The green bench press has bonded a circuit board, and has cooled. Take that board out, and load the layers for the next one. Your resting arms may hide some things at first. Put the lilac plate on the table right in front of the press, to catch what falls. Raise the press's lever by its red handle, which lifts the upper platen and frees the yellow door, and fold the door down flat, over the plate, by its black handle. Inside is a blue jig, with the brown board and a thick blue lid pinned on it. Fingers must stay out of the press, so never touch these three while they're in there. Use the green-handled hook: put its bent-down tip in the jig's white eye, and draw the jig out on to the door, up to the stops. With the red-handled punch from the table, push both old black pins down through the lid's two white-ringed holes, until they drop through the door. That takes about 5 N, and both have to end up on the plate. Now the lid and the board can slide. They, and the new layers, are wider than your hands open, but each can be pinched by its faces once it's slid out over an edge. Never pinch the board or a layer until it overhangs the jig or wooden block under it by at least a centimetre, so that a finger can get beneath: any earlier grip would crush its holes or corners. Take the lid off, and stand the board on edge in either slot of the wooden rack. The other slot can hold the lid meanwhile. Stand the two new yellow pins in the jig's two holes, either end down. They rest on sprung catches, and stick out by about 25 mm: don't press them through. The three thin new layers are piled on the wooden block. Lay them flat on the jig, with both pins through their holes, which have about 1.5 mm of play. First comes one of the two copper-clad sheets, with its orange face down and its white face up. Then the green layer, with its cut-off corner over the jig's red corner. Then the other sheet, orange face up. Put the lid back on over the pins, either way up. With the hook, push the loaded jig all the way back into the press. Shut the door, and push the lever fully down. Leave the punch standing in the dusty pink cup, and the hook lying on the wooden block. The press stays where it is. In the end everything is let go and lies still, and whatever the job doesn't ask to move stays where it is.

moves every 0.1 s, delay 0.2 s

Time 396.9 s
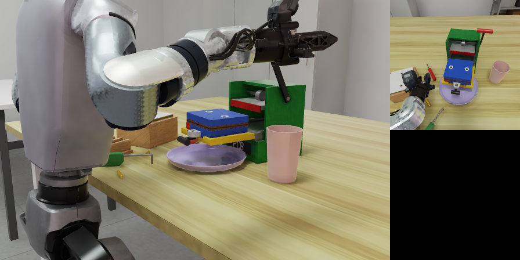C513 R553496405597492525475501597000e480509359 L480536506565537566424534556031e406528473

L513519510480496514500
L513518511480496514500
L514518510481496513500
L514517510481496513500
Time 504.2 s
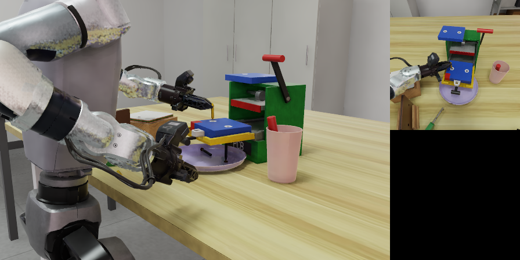C513 R496554413550549571419500558021e442505360 L509536495592521468533495594006e428508495

hold
hold
L500501498499500501494
L499502496499500503494
L499503495499500503494
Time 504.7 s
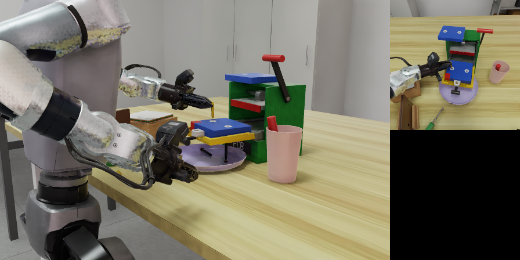C513 R496554413550549571419500558021e442505360 L510536495592521468533496594006e427508496

L499505496499500503494
L499507497
L499507498
L499508498
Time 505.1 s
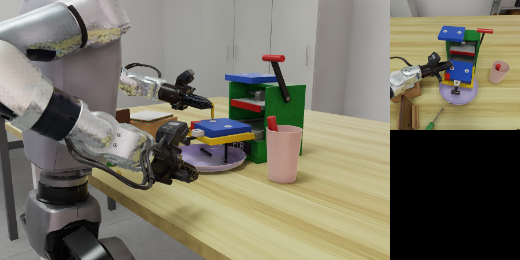C513 R496554413550549571419500558021e442505360 L509537494592523469533497594006e427507496

L498510498
L498511499
L499511498
L499512498
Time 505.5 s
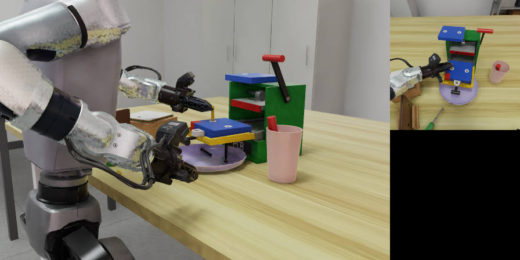C513 R496554413550549571419500558021e442505360 L510538494592523469532498595006e428508495

L498512497
L498511497
L500500500500500500494
hold
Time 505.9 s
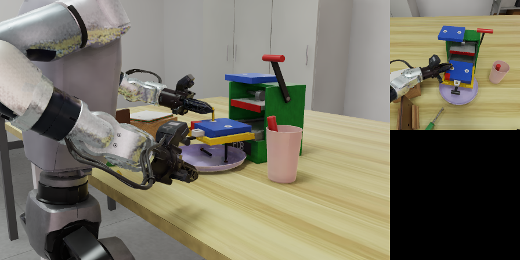C513 R496554413550549571419500558021e442505360 L510539495593521469532497595006e428510495

hold
hold
hold
hold
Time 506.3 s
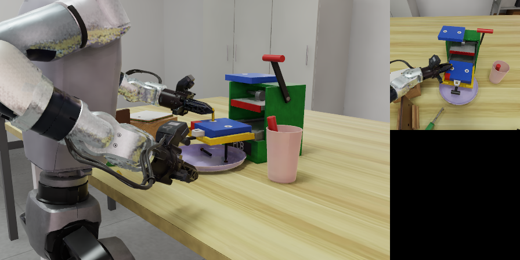C513 R496554413550549571419500558021e442505360 L510540495593522469532497595006e429510495

L500502500
L500504500
L500505500
L500506500
L500506500
L500507500
L500505500
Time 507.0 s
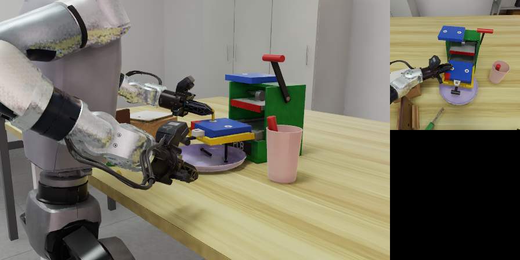C513 R496554413550549571419500558021e442505360 L510541495593522469532497595006e429510494

L500504500
L500503499
L499503500
L499503500
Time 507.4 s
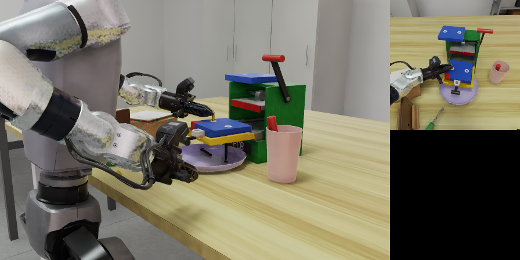C513 R496554413550549571419500558021e442505360 L510541495593521469532497595006e429511494

L500503500
L500502499
L499502500
L499502500
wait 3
L498501499
L496501497
L494501496
L493501495
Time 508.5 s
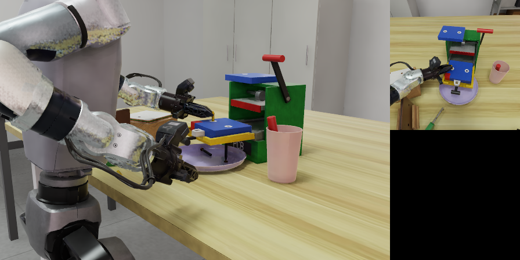C513 R496554413550549571419500558021e442505360 L510542495593521470532497595006e429511494

L493501496
L492501495
L494501496
L497501498
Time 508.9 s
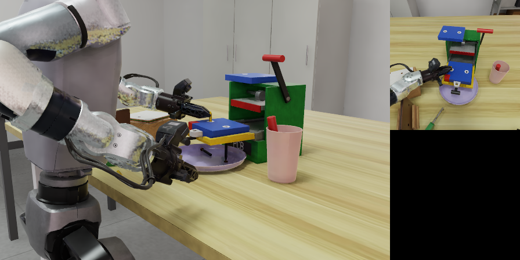C513 R496554413550549571419500558021e442505360 L508542494593521470531497595006e427511494

hold
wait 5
L499500499500501500514
L499500499500501500514
L487490500501502501510
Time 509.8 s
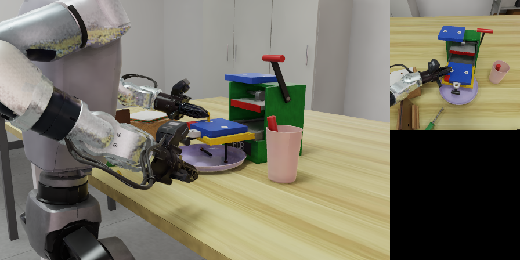C513 R496554413550549571419500558021e442505360 L507542493593521469532497595007e425510494

L475479502503503502500
L468484488505509505500
L470495474505513508500
L481502477504511506500
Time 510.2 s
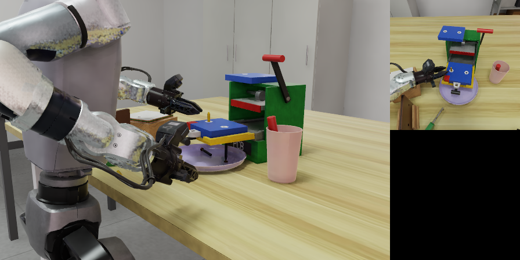C513 R496554413550549571419500558021e442505360 L500539494591526468535494593019e421506496

L480505478505511507500
L476505477507513509500
L480504482506510507500
L480505480506511507500
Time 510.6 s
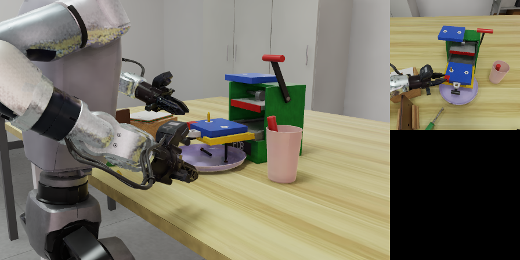C513 R496554413550549571419500558021e442505360 L491540487583537458547493588019e415500497

L475508478507512508500
L479507483506510507500
L479509480506511507500
L476511479507512509500
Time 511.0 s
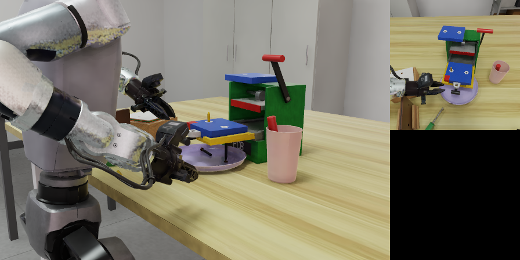C513 R496554413550549571419500558021e442505360 L483542481572549451560491580019e411495497

L479509483506510507500
L478512481506511507500
L475515479507512508500
L478513483506510508500
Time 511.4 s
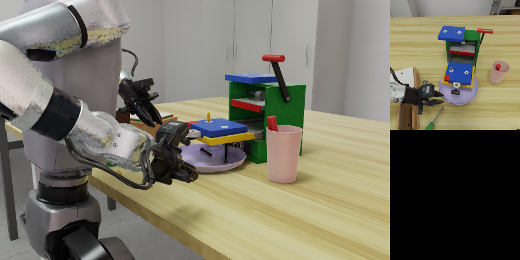C513 R496554413550549571419500558021e442505360 L475545475561559447570491571019e409493497

L478515483506510508500
L475518481507512509500
L478516483506510507500
L477516483506510507500
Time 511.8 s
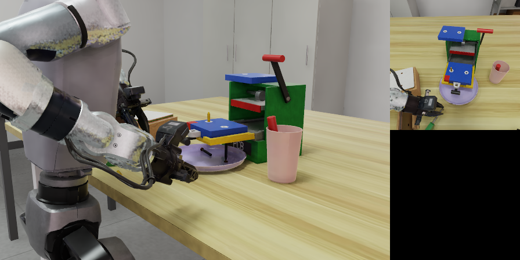C513 R496554413550549571419500558021e442505360 L467550469547569445579493560019e408492497

L478516483506510507500
L478516482506510508500
L485511486504507506500
L490512490502504504500
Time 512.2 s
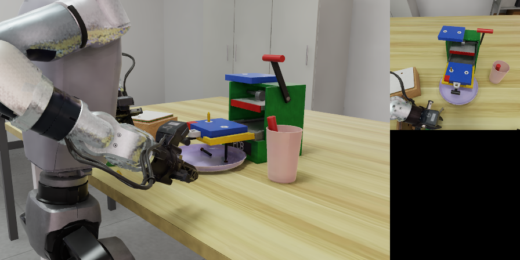C513 R496554413550549571419500558021e442505360 L460556464534577446587496550019e408492497

L493513492501503502500e500512499
L494513492501503502500
L498510496
L499508496
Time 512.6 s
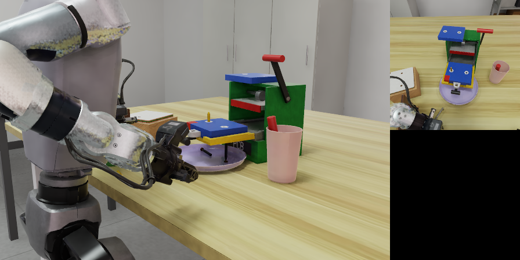C513 R496554413550549571419500558021e442505360 L456561460527580447589500545019e409495497

L497508495501502501500
L497508495
L496508495
L496507495500501501500
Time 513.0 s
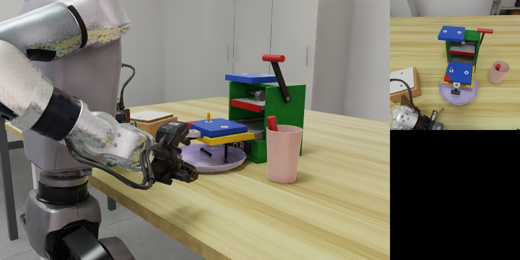C513 R496554413550549571419500558021e442505360 L455563459525582448590499543019e410498497

L497504495
L498502496
L498501496
L498501496
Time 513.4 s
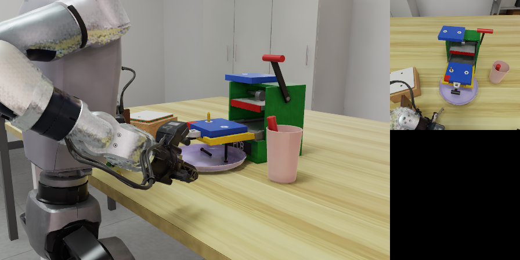C513 R496554413550549571419500558021e442505360 L455565459524582449591500542019e410499496

L499501496
L499500496
L499500497
L499500498
hold
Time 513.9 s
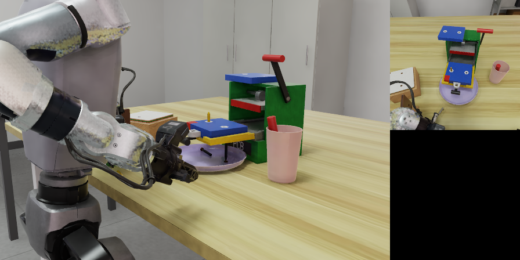C513 R496554413550549571419500558021e442505360 L455565458524582448591500542019e410499496

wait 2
L501502497
L502504496
L502504497
L502506499
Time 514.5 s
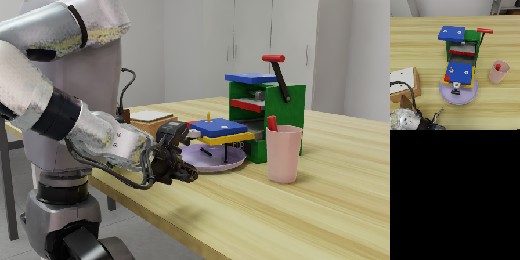C513 R496554413550549571419500558021e442505360 L455566457524582447591500542019e411500496

L502507499500500501500
L501505500
L500506502
L500506502
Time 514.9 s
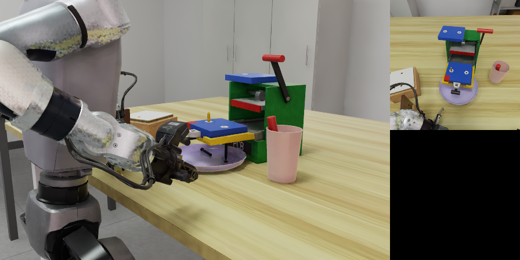C513 R496554413550549571419500558021e442505360 L456567456524581447591501541019e412502496

L500508502
L501507502
L500500500500500500500
L500500500500500500500
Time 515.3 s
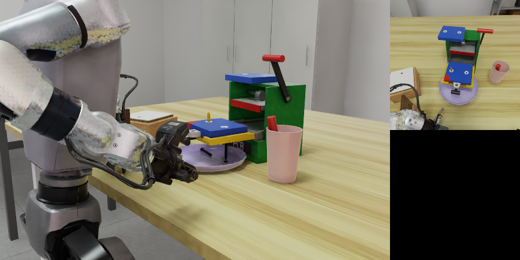C513 R496554413550549571419500558021e442505360 L456569455524581446591501541019e413503496

hold
hold
hold
hold
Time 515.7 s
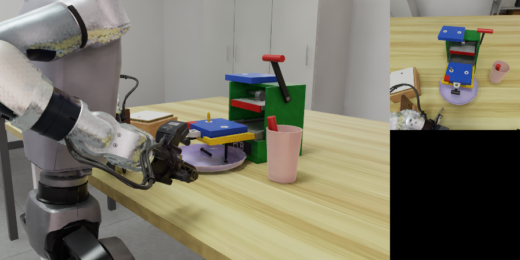C513 R496554413550549571419500558021e442505360 L456569455524580445591500541019e413503496

L500500501500500500481
L500500501500500500481
L500500501501500500493
L500500501501500500494
L500500501501500500494
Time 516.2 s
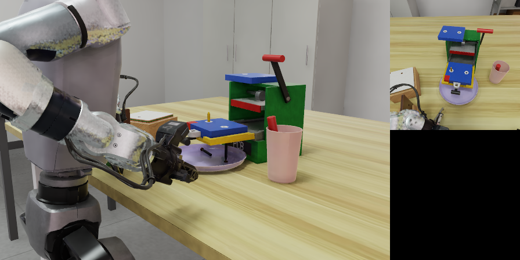C513 R496554413550549571419500558021e442505360 L456569455524580445592501540006e413503496

L500500501500500500494
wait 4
L503484502502502500494
L505468503504504499494
L512460500508510498494
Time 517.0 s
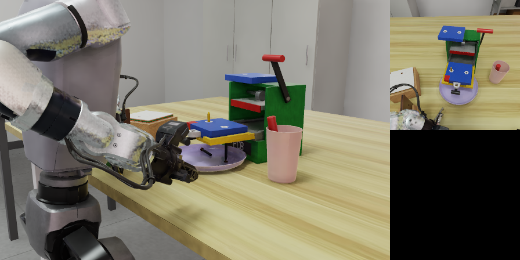C513 R496554413550549571419500558021e442505360 L456568456524581446592500540006e413502496

L515463497510514498494
L518469500513516498494
L517473503513516498494
L518478505514516499494
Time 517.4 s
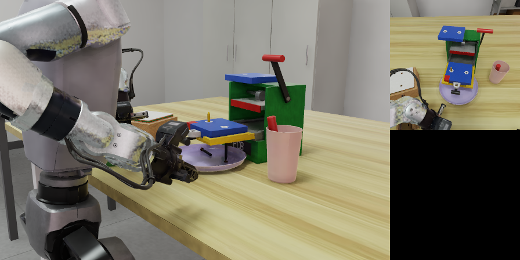C513 R496554413550549571419500558021e442505360 L461556458520587454596493528006e417496498

L520482507515515498494
L522486510516515498494
L522489512517514498494
L523491514518514498494
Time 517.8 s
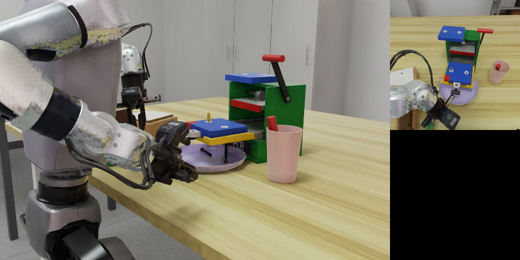C513 R496554413550549571419500558021e442505360 L468548460514593467599488507006e427492500

L524492514518514497494
L525492515518513497494
L526492514518514496494
L527491514518514496494
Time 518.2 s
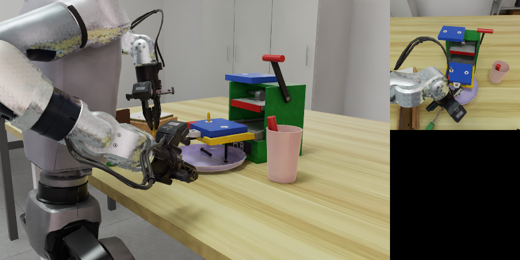C513 R496554413550549571419500558021e442505360 L476545464512598486598486487006e437488498

L528491515519513495494
L528490515519513495494
L528489514519513494494
L529488513519513493494
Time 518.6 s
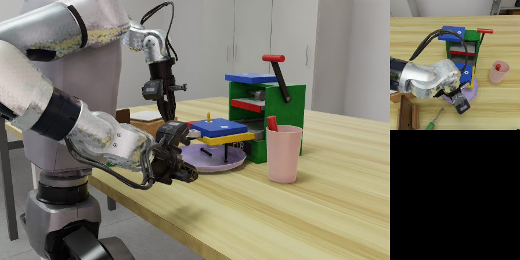C513 R496554413550549571419500558021e442505360 L485542469516599505594487467006e445483495

L529488512519513493494
L530488512519512492494
L530488511519512492494
L529489509519512491494
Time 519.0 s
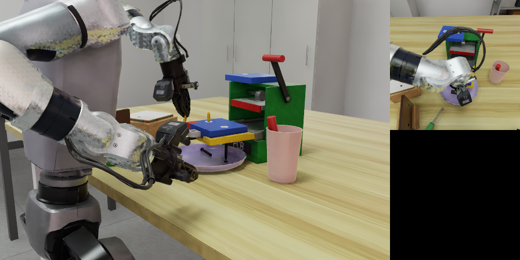C513 R496554413550550571419500558021e442505360 L494539473525594523586489450006e451480491

L529490508519512490494
L529492507519511489494
L529492506519511487494
L528492505518510487494
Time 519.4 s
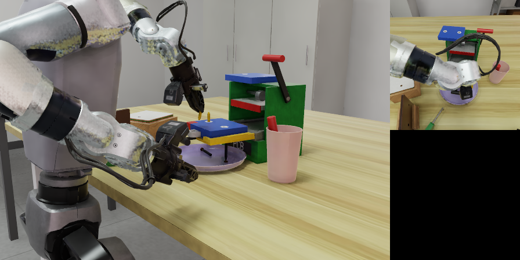C513 R496554413550550571419500558021e442505360 L502537476537584538577495437006e456478487

L526492503516509488494
L521493503513507490494
L515497502509505493494
L511500502506504495494
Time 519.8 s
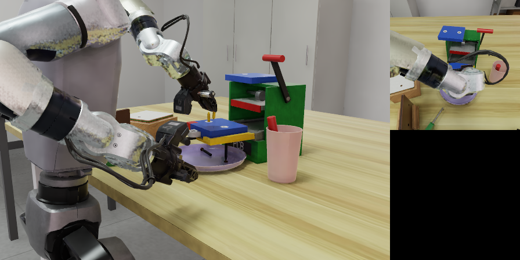C513 R496554413550550571419500558021e442505360 L510537477552571548569499427006e461480483

L509502501505503496494
L509503501504503496494
L509503500504502496494
L508503500504502496494
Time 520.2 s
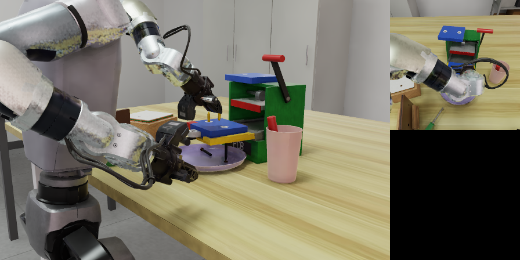C513 R496554413550550571419500558021e442505360 L513538477557565550566501425006e462482481

L507500500504502497494
L506498501503502498494
L505496500
L504497499
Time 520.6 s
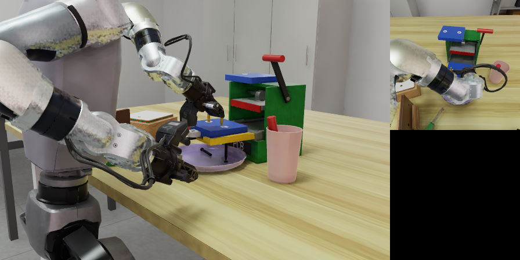C513 R496554413550550571419500558021e442505360 L514540478559562551565502424006e463484480

L504497499
L504496499
L503497499
L502498499
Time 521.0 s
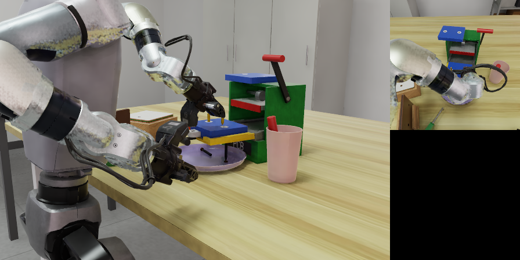C513 R496554413550550571419500558021e442505360 L515540478560562551564502423006e464484480

L501498500
hold
hold
hold
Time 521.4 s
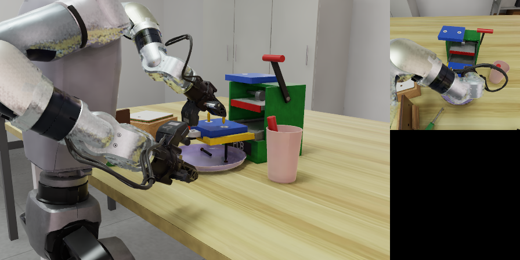C513 R496554413550550571419500558021e442505360 L515540477560561551564502423006e464484479

hold
L500502500
L500504499
L500506500
L500507500
L500507500
L500507500
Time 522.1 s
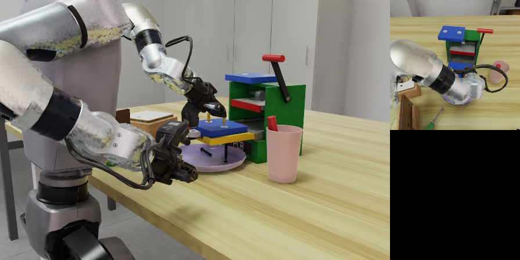C513 R496554413550550571419500558021e442505360 L515541477561561551563502423006e464485479

L500507500
L500508500
L499509500
L499510500
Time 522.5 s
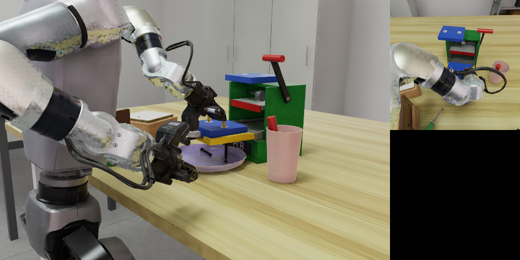C513 R496554413550550571419500558021e442505360 L516543477561561551563502423006e464486479

L499507500
L499504500
L499502500
L499502500
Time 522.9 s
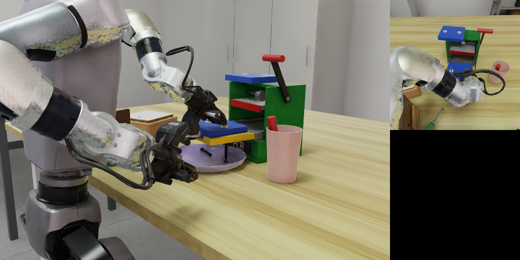C513 R496554413550550571419500558021e442505360 L516545477561560551563502423006e464488478

L499502500
L499502500
L499502500
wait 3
L499501500500499500514
L499501500500499500514
L494485497499499500511
L489468493498499499500
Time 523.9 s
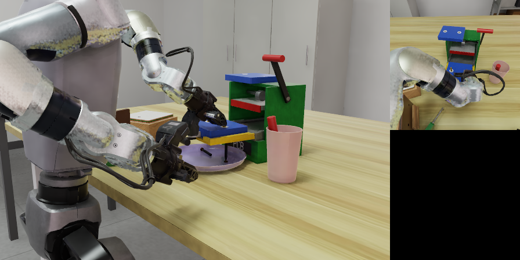C513 R496554413550550571419500558021e442505360 L515545477561561551564502423013e464488479

L483461502491496496500
L480465513485493494500
L480467522482491492500
L482468519481492491500
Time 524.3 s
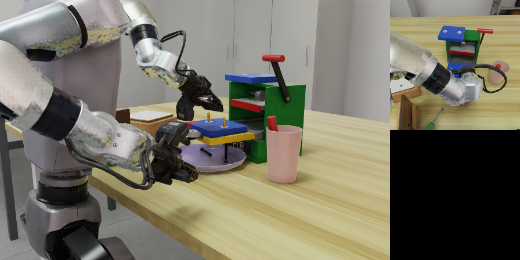C513 R496554413550550571419500558021e442505360 L511535480560561552567497426020e460481482

L484470518481492490500
L485472518482492490500
L487476516482492490500
L488479515483491491500
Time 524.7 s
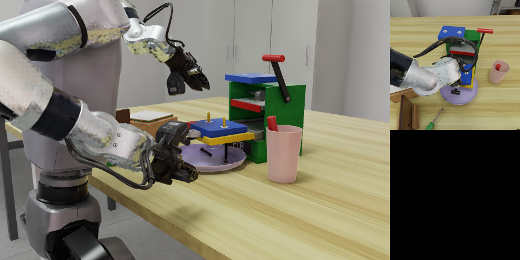C513 R496554413550550571419500558021e442505360 L504524491559565548576475440020e446475493

L490484512483490491500
L490488512483489491500
L491493510484488491500
L493496510484487491500
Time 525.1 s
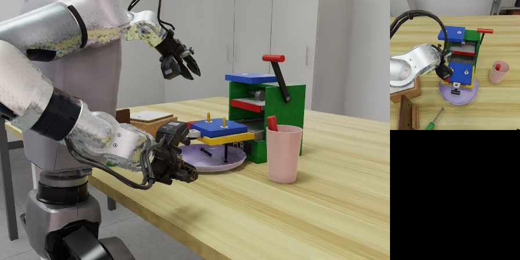C513 R496554413550550571419500558021e442505360 L498518498560568543580456458020e433474497

L494499509485486490500
L494501509485485490500
L494502508486484490500
L494503508486484491500
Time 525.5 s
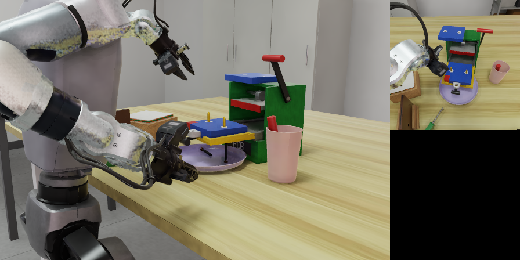C513 R496554413550550571419500558021e442505360 L495519502559570540580443482020e427476498

L494503508486483491500
L494503509487483491500
L495503509487483490500
L495503509487484490500
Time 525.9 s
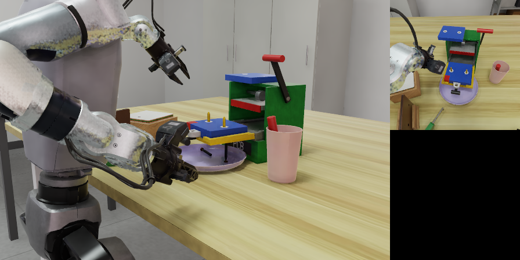C513 R496554413550550571419500558021e442505360 L492522505557572540576436509020e425480499

L494503510486484490500
L495502510487483490500
L495501510487483490500
L495501510487483490500
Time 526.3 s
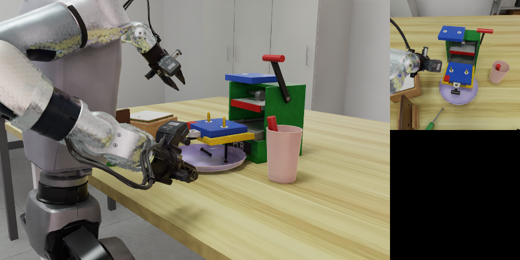C513 R496554413550550571419500558021e442505360 L488526508555574538566433534020e423484500

L495502510487483490500
L495501511487483490500
L495501511487483490500
L496501511487484490500
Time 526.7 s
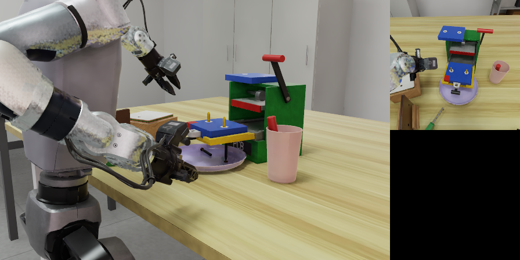C513 R496554413550550571419500558021e442505360 L485530511553576538550436558020e421489500

L496501511487484490500
L496501511487484490500
L496501511487483490500
L496501511487483490500e496517496
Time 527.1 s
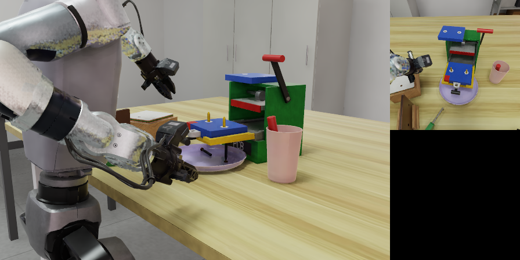C513 R496554413550550571419500558021e442505360 L482533515552577536531443576020e418494499

L495501511487483491500
L494500512488483490500
L494500513488483491500
L494502512487483491500
